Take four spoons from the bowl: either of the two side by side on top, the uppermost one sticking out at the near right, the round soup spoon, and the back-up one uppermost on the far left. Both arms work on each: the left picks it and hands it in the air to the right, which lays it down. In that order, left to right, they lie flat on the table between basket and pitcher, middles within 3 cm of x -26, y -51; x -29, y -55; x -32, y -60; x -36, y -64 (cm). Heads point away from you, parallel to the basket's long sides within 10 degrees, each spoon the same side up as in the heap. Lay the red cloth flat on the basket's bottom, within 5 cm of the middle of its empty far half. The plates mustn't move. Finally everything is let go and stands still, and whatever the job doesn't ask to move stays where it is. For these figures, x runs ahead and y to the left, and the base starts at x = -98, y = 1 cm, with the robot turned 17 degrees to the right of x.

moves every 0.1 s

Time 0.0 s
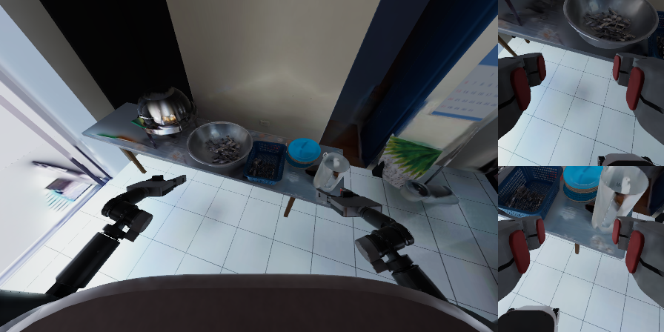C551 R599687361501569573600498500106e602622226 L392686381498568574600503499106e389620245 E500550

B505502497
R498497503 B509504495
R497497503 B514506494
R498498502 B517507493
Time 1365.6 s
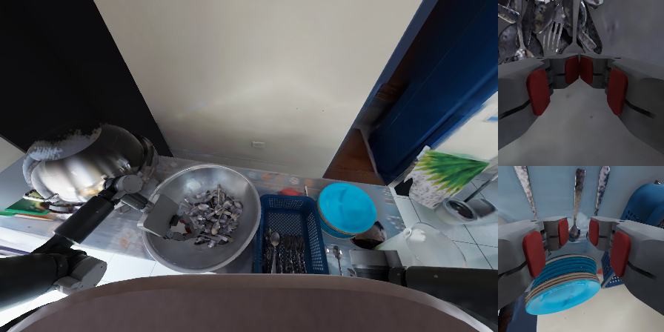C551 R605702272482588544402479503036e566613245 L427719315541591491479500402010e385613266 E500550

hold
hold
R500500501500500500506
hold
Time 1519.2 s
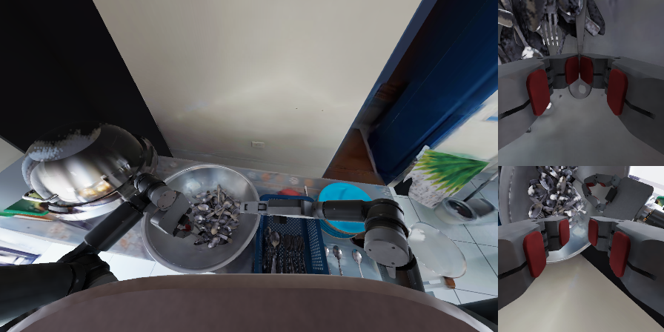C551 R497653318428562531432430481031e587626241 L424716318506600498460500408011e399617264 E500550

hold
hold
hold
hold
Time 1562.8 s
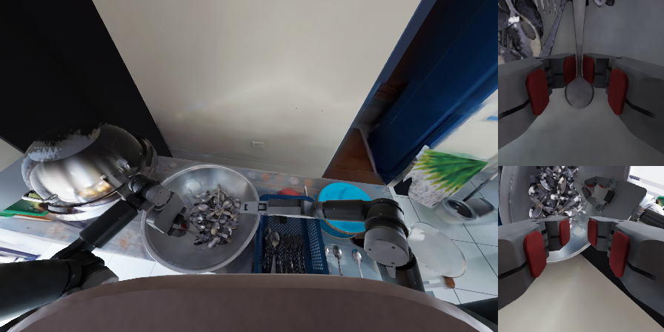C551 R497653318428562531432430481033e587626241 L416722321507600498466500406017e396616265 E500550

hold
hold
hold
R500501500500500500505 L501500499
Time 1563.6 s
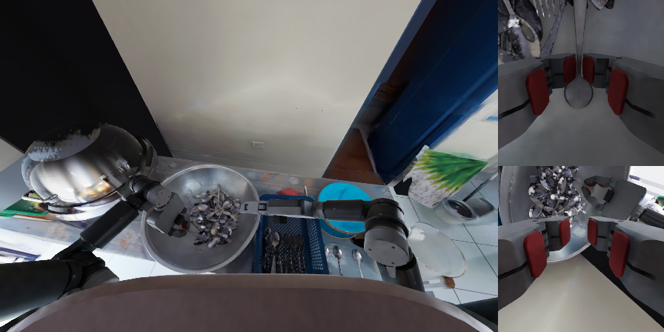C551 R497653318428562531432430481029e587626241 L417722321506600498466500406017e396616265 E500550

hold
R500500500500500500507
hold
hold
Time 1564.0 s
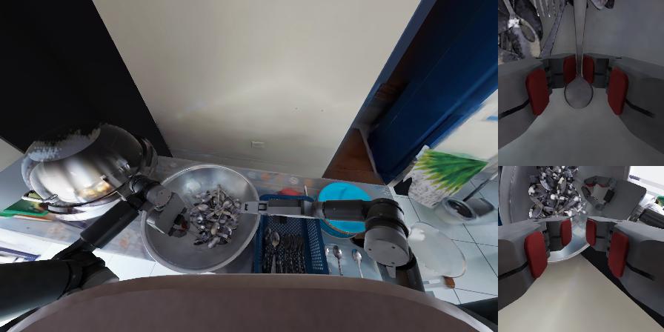C551 R497653318428562531432430481031e587626241 L417722321506600498466500406017e396616265 E500550

R500500500500500500507
hold
hold
R500500500500500500507
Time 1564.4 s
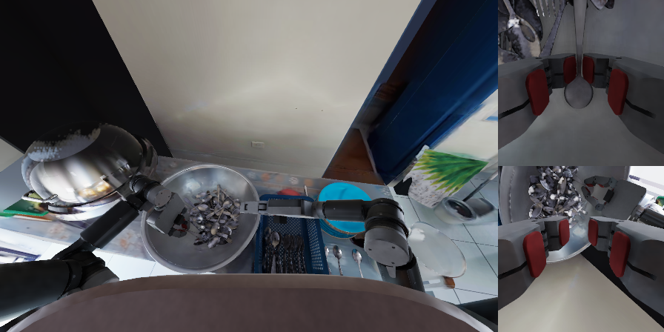C551 R497653318428562531432430480033e587626241 L417722321506600498466500406017e396616265 E500550

hold
hold
R500501500500500500507
hold
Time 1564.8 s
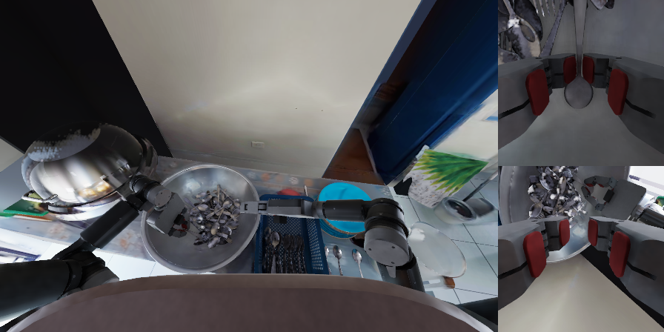C551 R497653318428562531432430480034e587626241 L417722321506600498466500406017e396616265 E500550

hold
R500500500500500500506
hold
hold
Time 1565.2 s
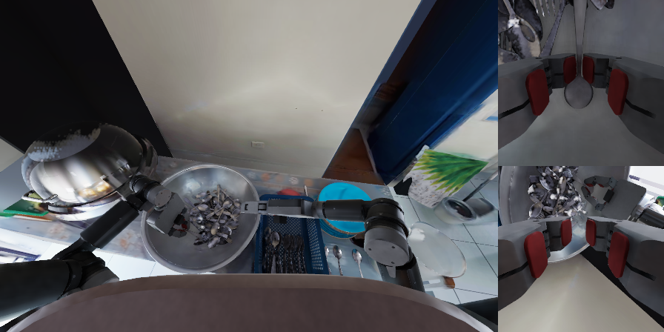C551 R497653318428562531432430480027e587626241 L417722321506600498466500406017e396616265 E500550

R500500500500500500505
hold
hold
hold
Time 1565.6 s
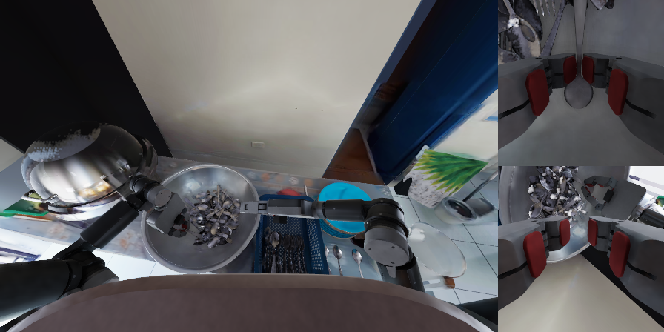C551 R497653318428562531432430480033e587626241 L417722321506600498466500406017e396616265 E500550

hold
hold
hold
R500500500500501500507
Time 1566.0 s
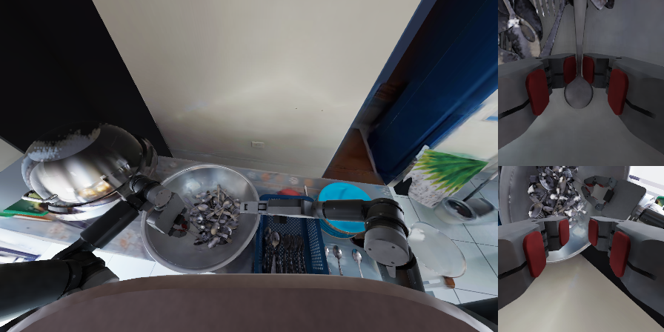C551 R497653318428562531432430480034e587626241 L417722321506600498466500406017e396616265 E500550

hold
hold
R501500500500500500505
hold
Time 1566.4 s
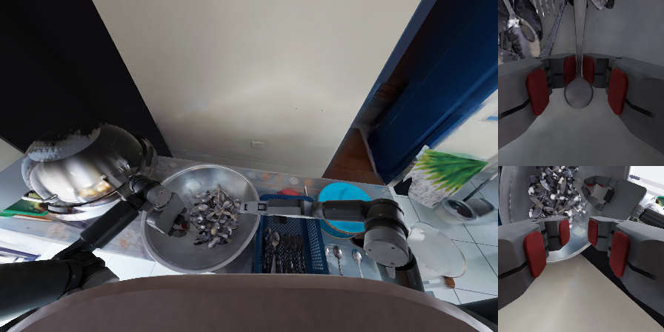C551 R497653318428562531432430481034e587626241 L417722321506600498466500406017e396616265 E500550

hold
hold
R500501500500500500505
hold
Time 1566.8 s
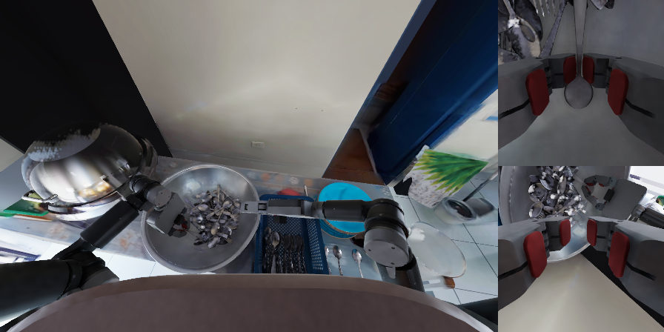C551 R497653318428562531432430481031e587626241 L417722321506600498466500406017e396616265 E500550

hold
R500500500500500500506
hold
hold
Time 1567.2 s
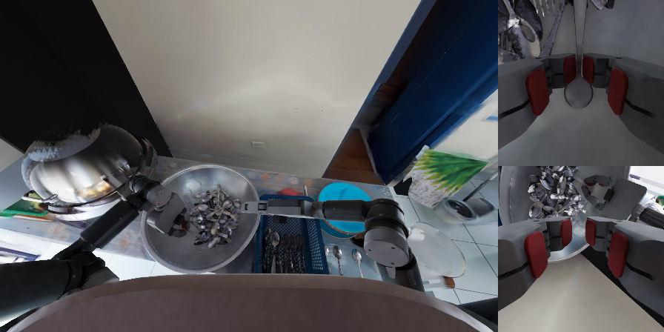C551 R497653318428562531432430481030e587626241 L417722321506600498466500406017e396616265 E500550

R500500500500500500507
hold
hold
hold
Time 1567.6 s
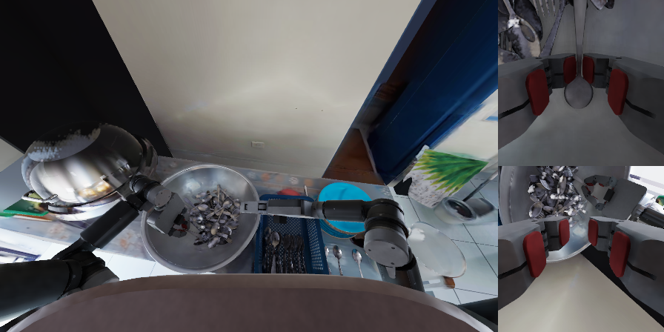C551 R497653318428562531432430481034e587626241 L417722321506600498466500406017e396616265 E500550

hold
L501500500500500500496
L501500500
L500501500
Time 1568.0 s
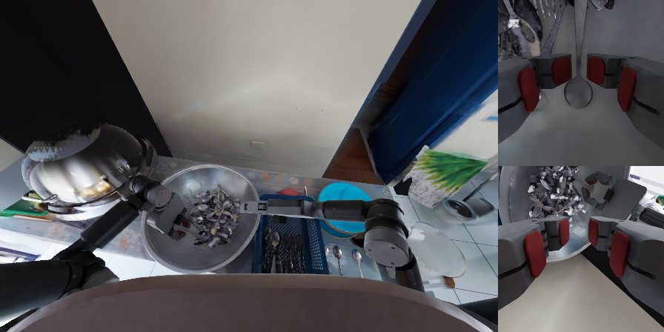C551 R497653318428562531432430481035e587626241 L417722321506600498466500406012e396616265 E500550

hold
hold
R500501500500500500507
hold
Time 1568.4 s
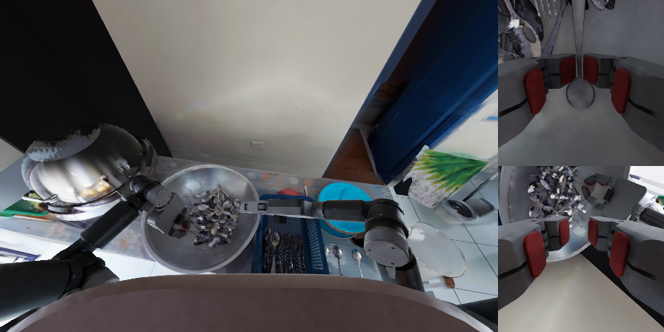C551 R497653318428562531432430481031e587626241 L417722321507600498466500406011e396616265 E500550

hold
R501500500500500500505
hold
hold
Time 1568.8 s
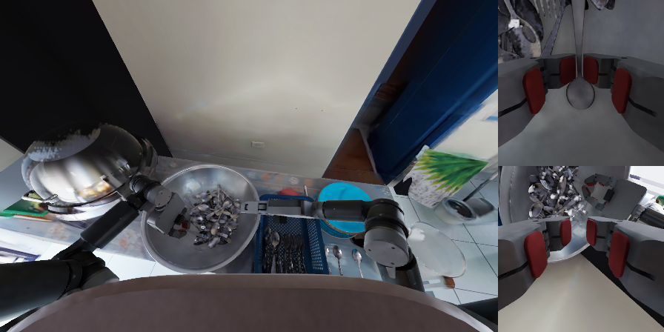C551 R497653318428562531432430481030e587626241 L417722321507600498466500406011e396616265 E500550

hold
hold
hold
hold
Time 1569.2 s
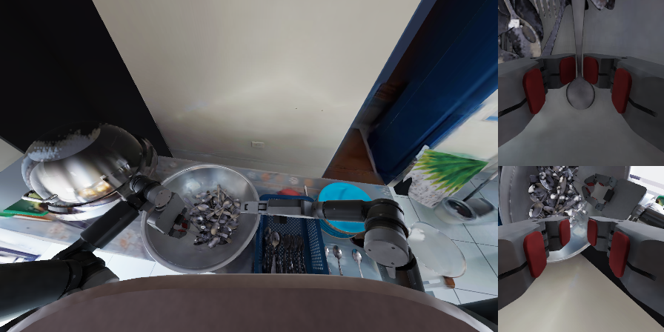C551 R497653318428562531432430481033e587626241 L417722321507600498466500406011e396616265 E500550

hold
hold
hold
hold
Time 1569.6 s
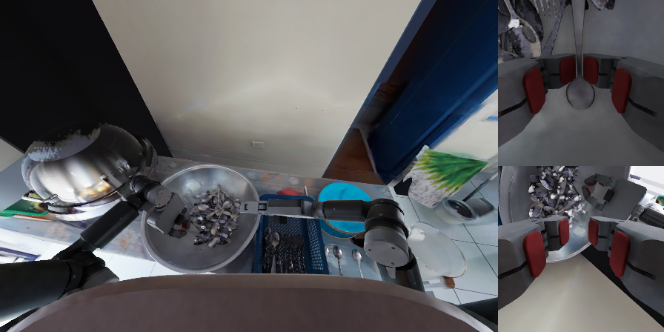C551 R497653318428562531432430481033e587626241 L417722321507600498466500406011e396616265 E500550

hold
hold
R500500500500500500505
hold
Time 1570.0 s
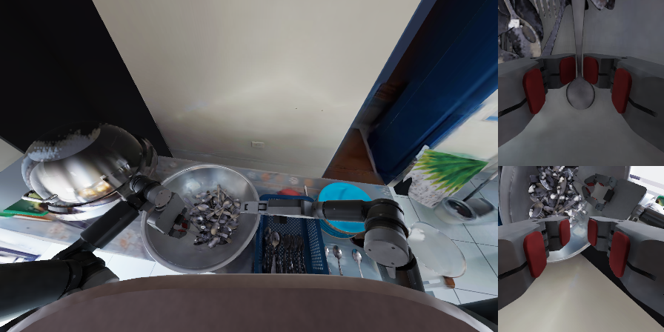C551 R497653318428562531432430481029e587626241 L417722321507600498466500406011e396616265 E500550

hold
R500500500500500500506
hold
hold
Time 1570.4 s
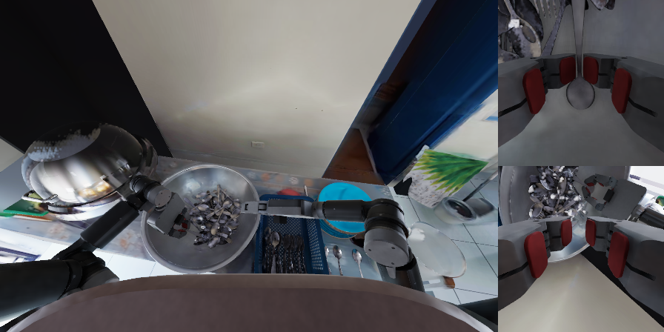C551 R497653318428562531432430481030e587626241 L417722321507600498466500406011e396616265 E500550

hold
hold
hold
hold
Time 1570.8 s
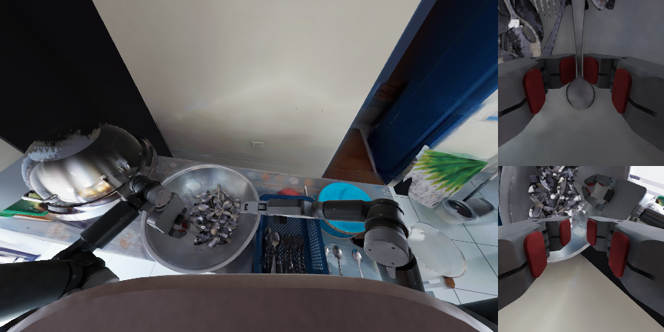C551 R497653318428562531432430481030e587626241 L417722321507600498466500406011e396616265 E500550

R500500500500500500505
hold
hold
R500501500500500500506
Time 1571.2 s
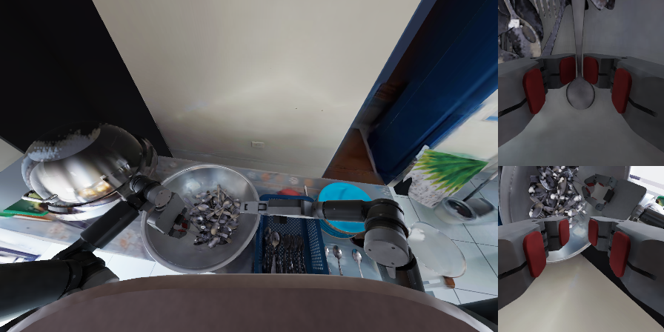C551 R497653318428562531432430481034e587626241 L417722321507600498466500406011e396616265 E500550

hold
hold
hold
hold
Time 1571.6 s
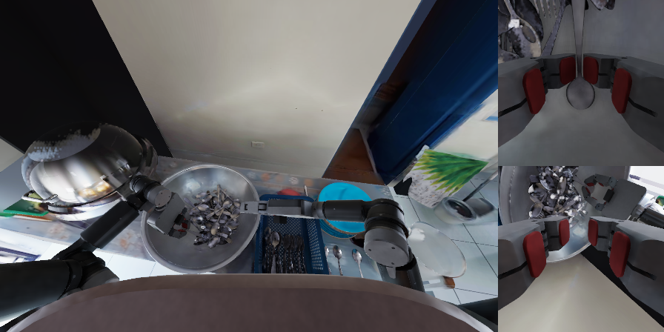C551 R497653318428562531432430481031e587626241 L417722321507600498466500406011e396616265 E500550

hold
hold
hold
hold
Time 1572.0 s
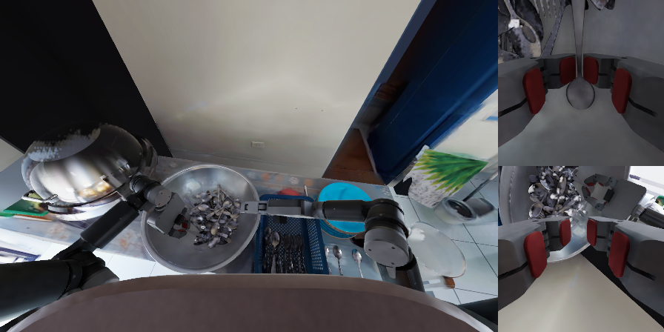C551 R497653318428562531432430481030e587626241 L417722321507600498466500406011e396616265 E500550

hold
R500500500500500500505
hold
hold
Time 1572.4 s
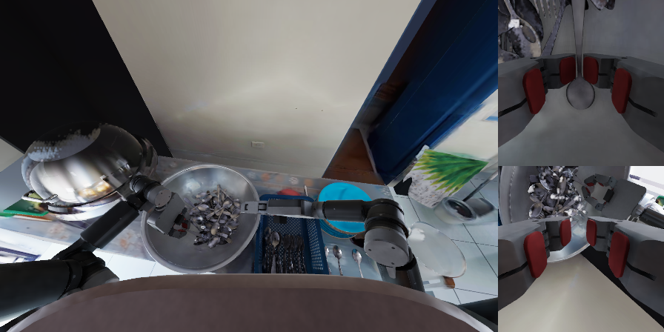C551 R497653318428562531432430481032e587626241 L417722321507600498466500406011e396616265 E500550

R500500500500500500506
hold
hold
R500500500500500500507
